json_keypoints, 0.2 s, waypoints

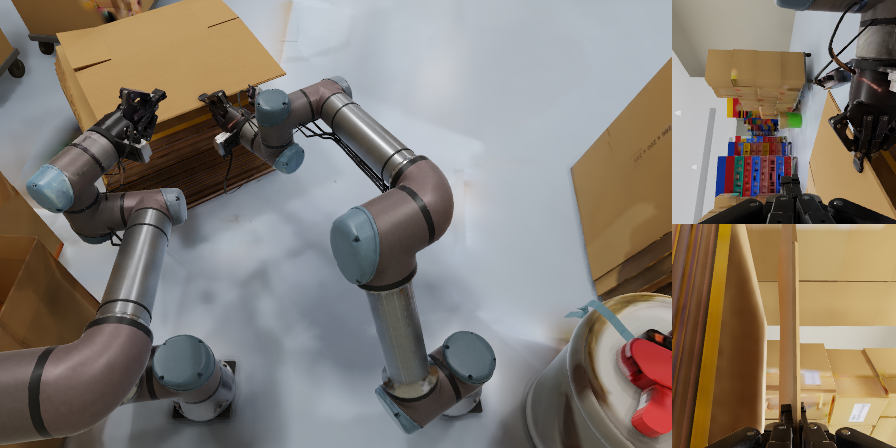R 616 303 397, 69 73 0, 0 1 100, 6. L 460 350 540, 91 -42 -7, -6 2 -100, 1. Camera -335 -2 1211, 57 -2 -82, -2 -100 1
{"right": {"points": [533.5, 216.0, 397.4, 615.8, 303.2, 384.3, 615.7, 303.4, 409.9]}, "left": {"points": [351.5, 399.8, 548.1, 459.6, 349.9, 529.7, 460.9, 349.4, 550.6]}}

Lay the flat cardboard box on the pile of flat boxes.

{"right": {"points": [513.6, 244.9, 394.3, 596.4, 331.7, 383.9, 596.4, 331.8, 403.9]}, "left": {"points": [351.5, 399.8, 547.9, 459.6, 349.9, 529.8, 460.9, 349.4, 550.3]}}
